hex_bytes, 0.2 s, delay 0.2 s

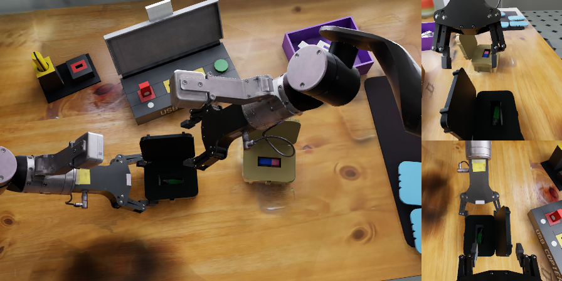R -30 697 265, -68 73 -6, -9 0 100, 59. L -112 792 222, 84 54 8, 9 0 -100, 62. Camera 812, 0 93 36, 100 0 0

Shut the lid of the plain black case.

7F981496C80080080027F80080080080080080055E
